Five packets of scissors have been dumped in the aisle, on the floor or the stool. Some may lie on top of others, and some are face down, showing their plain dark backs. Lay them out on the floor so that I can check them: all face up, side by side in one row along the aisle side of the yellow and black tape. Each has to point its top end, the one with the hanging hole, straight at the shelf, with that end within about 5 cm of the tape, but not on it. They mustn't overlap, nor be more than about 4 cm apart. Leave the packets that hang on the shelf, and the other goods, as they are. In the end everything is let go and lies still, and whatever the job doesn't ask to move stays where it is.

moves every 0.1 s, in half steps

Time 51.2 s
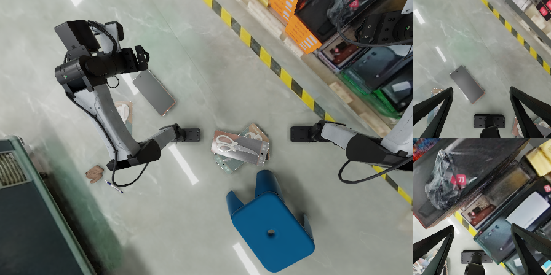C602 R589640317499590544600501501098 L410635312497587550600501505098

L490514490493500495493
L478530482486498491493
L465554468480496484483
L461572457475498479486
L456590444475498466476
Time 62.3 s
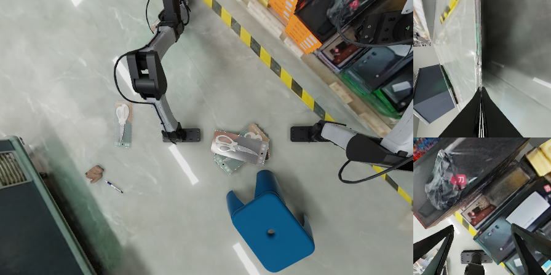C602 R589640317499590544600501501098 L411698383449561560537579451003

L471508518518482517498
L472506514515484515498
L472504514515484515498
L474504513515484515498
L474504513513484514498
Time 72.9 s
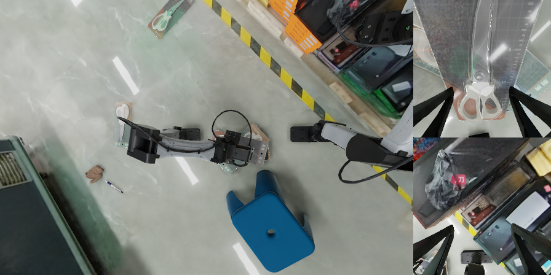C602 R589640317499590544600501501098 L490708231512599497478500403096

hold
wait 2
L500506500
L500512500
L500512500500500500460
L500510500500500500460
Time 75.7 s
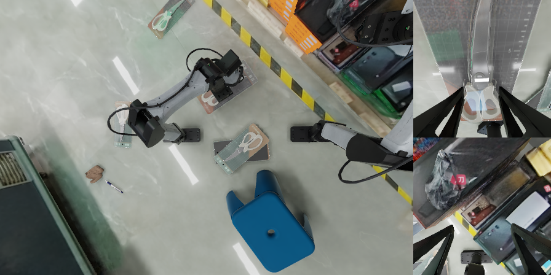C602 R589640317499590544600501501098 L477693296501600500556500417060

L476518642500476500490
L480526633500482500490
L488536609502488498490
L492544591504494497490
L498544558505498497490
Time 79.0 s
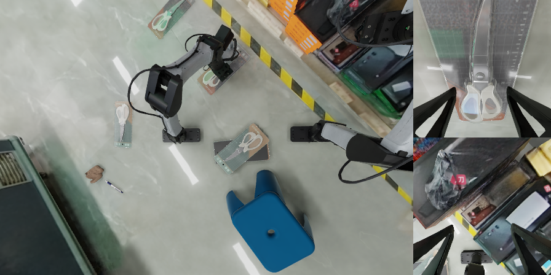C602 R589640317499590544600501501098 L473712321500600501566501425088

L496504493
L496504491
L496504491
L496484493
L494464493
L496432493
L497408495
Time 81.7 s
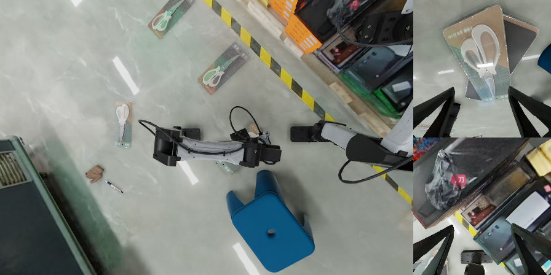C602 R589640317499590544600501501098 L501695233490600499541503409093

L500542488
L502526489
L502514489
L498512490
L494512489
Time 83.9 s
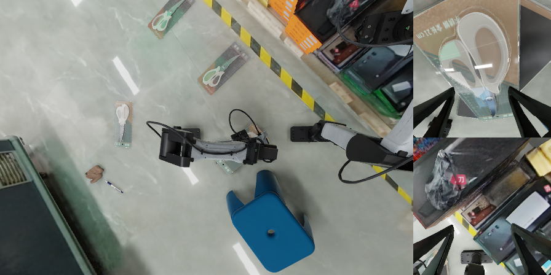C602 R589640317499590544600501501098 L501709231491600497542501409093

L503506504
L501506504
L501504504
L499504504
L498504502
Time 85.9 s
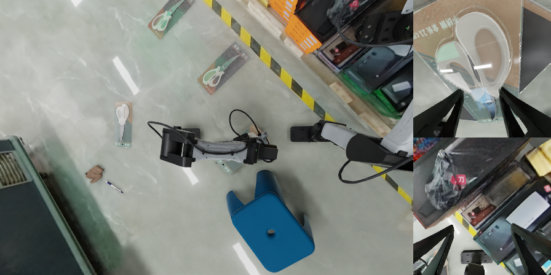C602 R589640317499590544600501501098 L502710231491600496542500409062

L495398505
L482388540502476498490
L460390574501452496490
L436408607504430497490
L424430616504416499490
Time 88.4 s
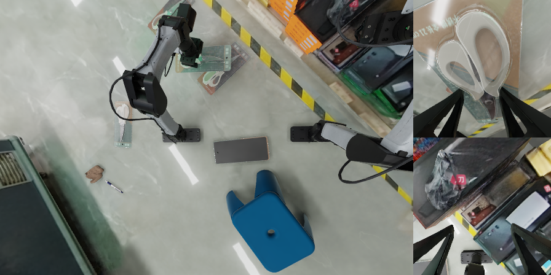C602 R589640317499590544600501501098 L449696333506600497523501597062

L426496646504414497490
L424498638499416496490
L427502621497422496490
L430506608495428495490
L440512584495438495490
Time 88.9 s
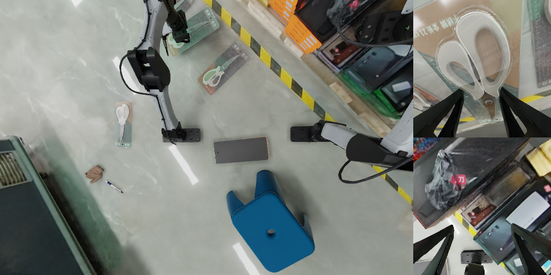C602 R589640317499590544600501501098 L434702365507600505476497597062

L449518568495446495490
L467530529491462498490
L482540504489474498490
L493536485489484498490
L496532489494488499490
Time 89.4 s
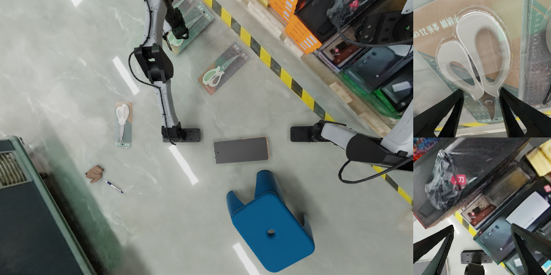C602 R589640317499590544600501501098 L429711370508600502460501591062

L496518499500492498490
L495500507504492499490
L495494507504494499490
L495494505
L495494503
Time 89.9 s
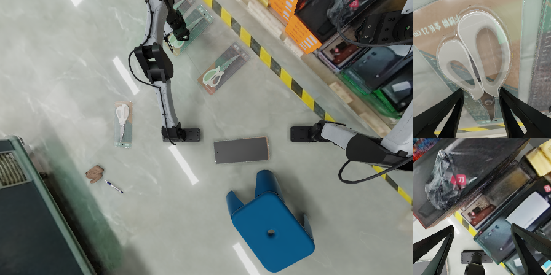C602 R589640317499590544600501501098 L429713370508600502458501591061

L495494503
L495494503
L494494501
L494494501
L494494501
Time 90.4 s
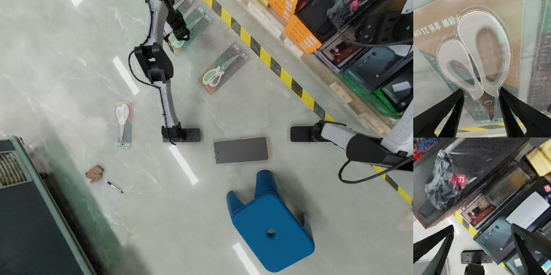C602 R589640317499590544600501501098 L429713371508600502458501591061

L496494501500496500528
L496492501500496500528
L496492499500498500525
L494494499
L494494499
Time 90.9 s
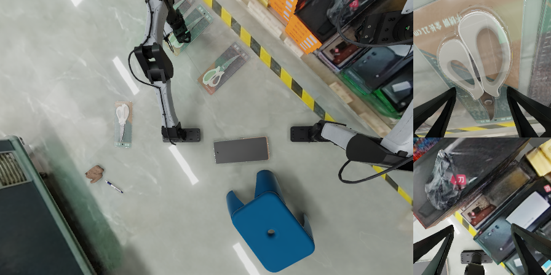C602 R589640317499590544600501501098 L429713371508600503457501590088

L496494499
L498472498
L499452496
L500420490
L499402478500500500500
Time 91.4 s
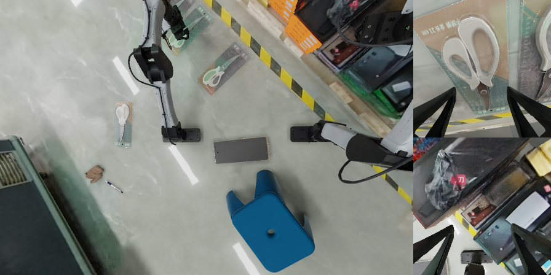C602 R589640317499590544600501501098 L429706372508600506457498590088

L474402442496496501500
L449402410492492502500
L417400386496486501500
L399402386505484503500
L393426385507482505500
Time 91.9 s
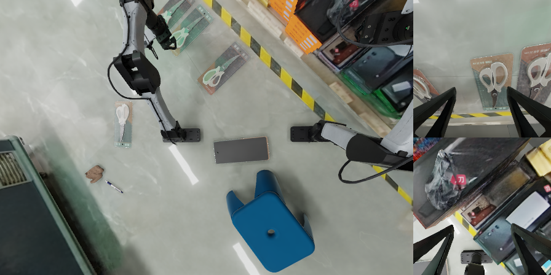C602 R589640317499590544600501501098 L415693352508600498447506585088

L394450393509484506500
L397468397509484506505
L395474395510482508505
L393476395510478510500
L390476394510476510500
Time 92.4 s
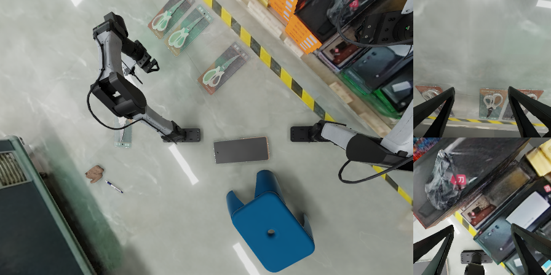C602 R589640317499590544600501501098 L394690327509600499431507572093

L390480390509472513500
L389486388505470513500
L389490386502468512500
L388492384500466512500
L388496380498464513500
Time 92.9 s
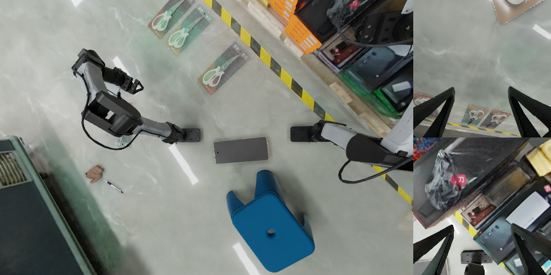C602 R589640317499590544600501501098 L371690303508600503412505548093

L391498377497464513500
L391500377497464513500
L391504377495466513500
L398510382494470511500
L402518389491472508500
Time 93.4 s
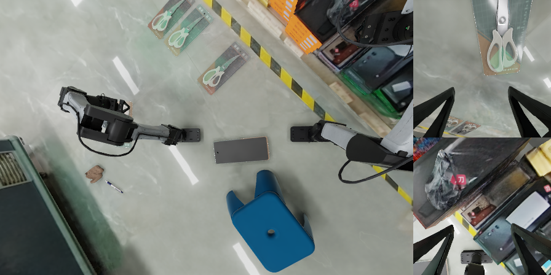C602 R589640317499590544600501501098 L351692277504600504401503517093

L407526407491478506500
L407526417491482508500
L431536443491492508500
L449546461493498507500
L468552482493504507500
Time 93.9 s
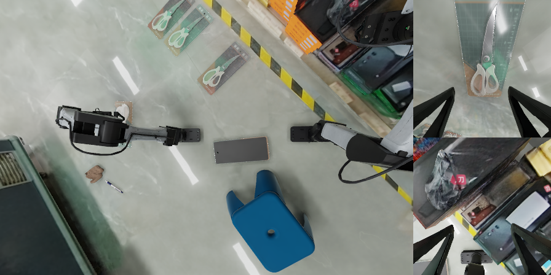C602 R589640317499590544600501501098 L339698265504600503400504503093

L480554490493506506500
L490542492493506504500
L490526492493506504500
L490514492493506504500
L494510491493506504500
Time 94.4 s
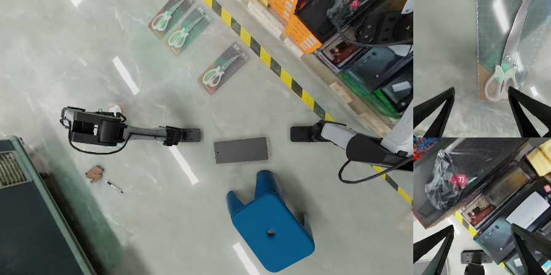C602 R589640317499590544600501501098 L337703265501600504400501503093

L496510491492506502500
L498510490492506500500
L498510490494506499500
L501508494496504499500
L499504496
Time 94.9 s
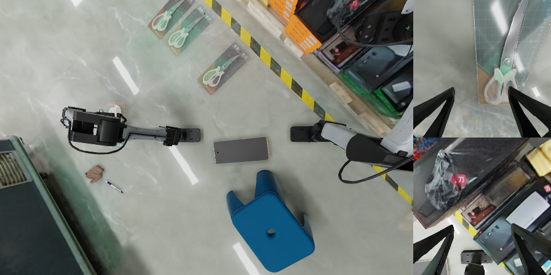C602 R589640317499590544600501501098 L337705264501600501400501505093

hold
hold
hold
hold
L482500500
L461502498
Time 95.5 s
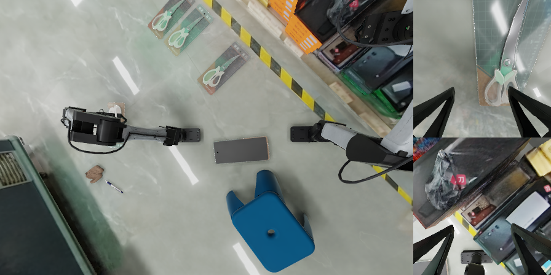C602 R589640317499590544600501501098 L336706263502600500400502506093

L440498496
L431490494
L449494492
L468506492
L491518494
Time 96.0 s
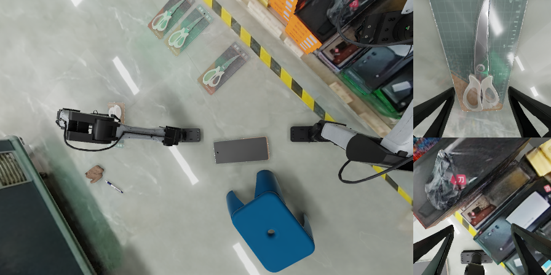C602 R589640317499590544600501501098 L325709262500600501400500505093

L497522496
L498520498
L496522499
L496518499
L500514498
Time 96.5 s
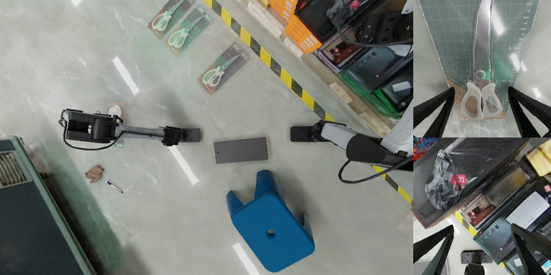C602 R589640317499590544600501501098 L325713262502600501400502506093

L498506498
hold
hold
hold
hold
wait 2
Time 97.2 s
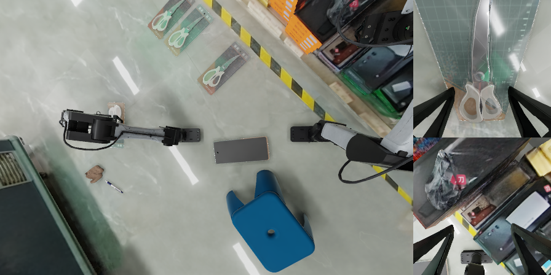C602 R589640317499590544600501501098 L324713262501600501400501505093

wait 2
L500508502
L500514502
L500514502500500500460
L502514502500500500460
L506514501500500498460
L506514501500500498460
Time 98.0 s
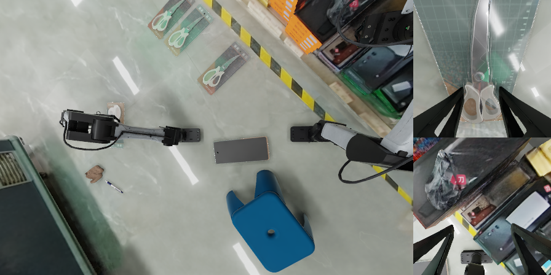C602 R589640317499590544600501501098 L324713262500600501400500505061

L506514501500500498460
L506514501500500498460
L506490501
L506468501
L509434502500502498490
L509400504
L535388523500526500490
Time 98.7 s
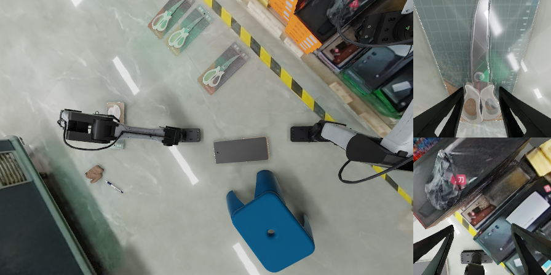C602 R589640317499590544600501501098 L325710262503600500400503506061

L562386544501550504490
L594400560500570502490
L611414575500584502490
L611432573500588502490
L607446566501590504490
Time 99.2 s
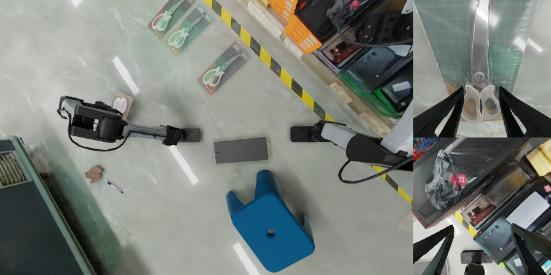C602 R589640317499590544600501501098 L341700273504600499412503548061

L600450561501590504490
L594452560503590505490
L588452562504590507490
L587456558506590507490
L587458558506590507490
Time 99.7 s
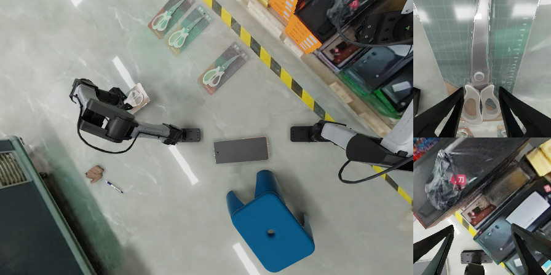C602 R589640317499590544600501501098 L360698285505600498452504587061

L585462556506588507490
L583464556506588507490
L583464555507588507490
L581466555507588507490
L578466553507588507490
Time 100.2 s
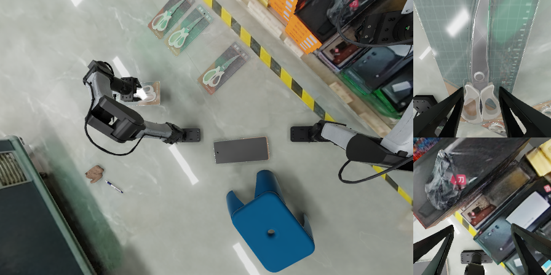C602 R589640317499590544600501501098 L377697297504600497506503600061

L578468553507588507490
L580470553507588505490
L580470551509588504490
L578470553509588504490
L578472553509588504490
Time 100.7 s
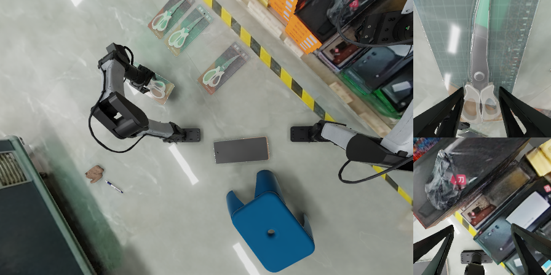C602 R589640317499590544600501501098 L393697307503600495559502581061

L579472557509588504490
L578474562511588502490
L577476568511588502490
L578478574511588502490
L583480575510588500490
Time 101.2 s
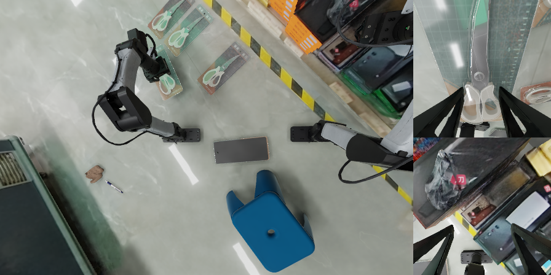C602 R589640317499590544600501501098 L410697316501600495593500537061

L585482576510588500490
L587484578510588500490
L592486579510590500490
L596486578510590500490
L598488578510590498490
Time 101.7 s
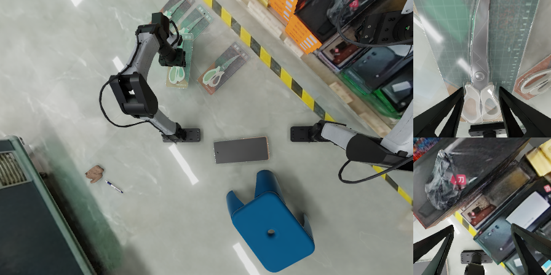C602 R589640317499590544600501501098 L427700329500600496598499482061

L598488578508588498490
L594492572508584498490
L593496565506580499490
L582502553504570499490
L577508547502564500490
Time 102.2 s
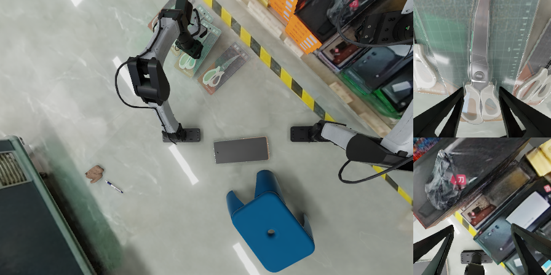C602 R589640317499590544600501501098 L444705343500600498578499438061

L553522530502544500490
L534532517502530500490
L518528509504516499490
L515528511506510499490
L512516510505506497490
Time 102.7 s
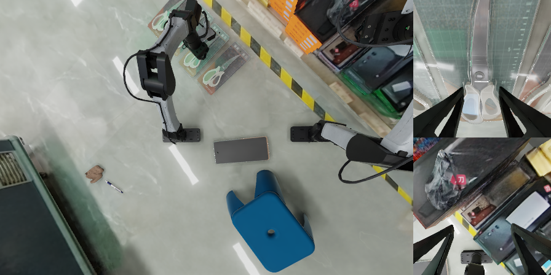C602 R589640317499590544600501501098 L448712345499600497568499427061

L512506510505504497490
L513502503
L515498501
L512498500
L512498500
L510498500
L508498500
L508498500
L506498501
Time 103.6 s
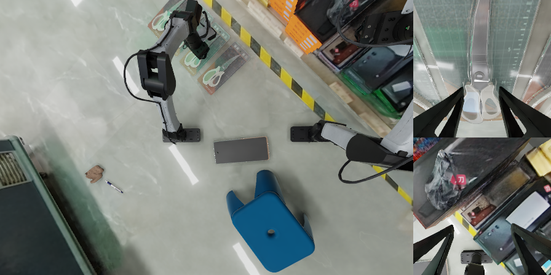C602 R589640317499590544600501501098 L449713345499600499567499426061

L506498501
L504498501
L502498502
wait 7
L502498502500500500529
L502498502500500500529
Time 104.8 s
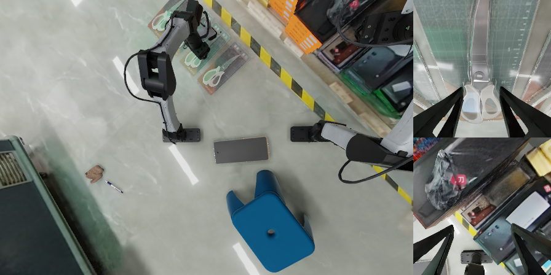C602 R589640317499590544600501501098 L449713345499600499567500426063

L500498502500500500525
hold
hold
hold
L500478498
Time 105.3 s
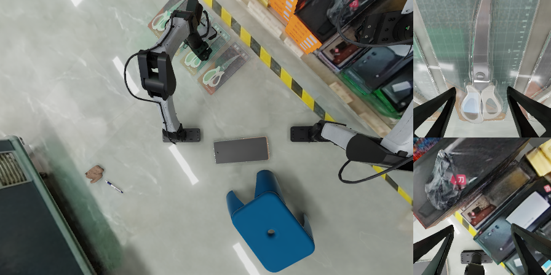C602 R589640317499590544600501501098 L449713346500600500567500426089

L499458496
L501426494
L502404487
L521406443490504490491
L543414399482508483491
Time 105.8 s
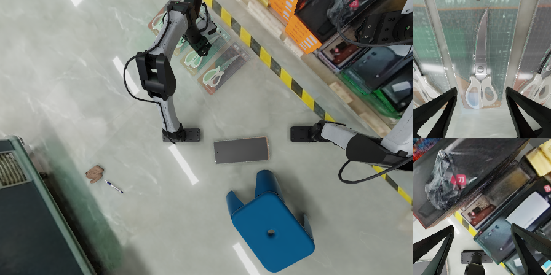C602 R589640317499590544600501501098 L451703345501600498566498425083

L562430355474512475484
L576442331469514470489
L578460325466514466483
L579468327465514466489
L579476329463516467483
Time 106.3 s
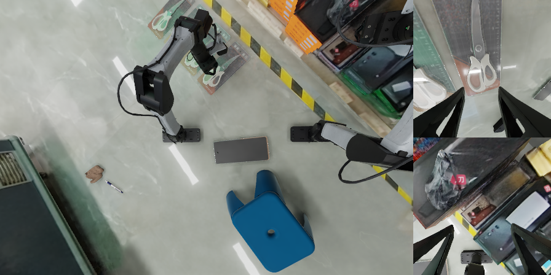C602 R589640317499590544600501501098 L464698319514597480556476421059

L582476330463516467489
L580478331461518469483
L578478331459518470489
L578480333458520474487
L576482331456522476493
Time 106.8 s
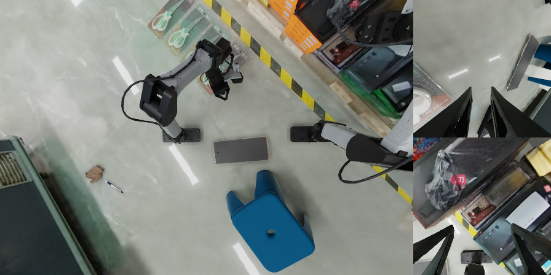C602 R589640317499590544600501501098 L482699285521585451533447422032

L574486336457524478500
L573492340455524481500
L568500353456522486500
L562512365456520493500
L552520383461514498500
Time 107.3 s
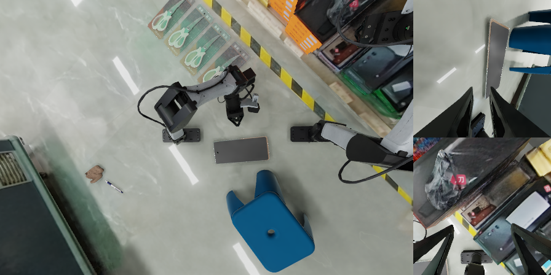C602 R589640317499590544600501501098 L496700255512568428511427432030

L547520401465512497500
L538526435474504495500
L529534461481498496500
L519534484489494496500
L513532493493492495500
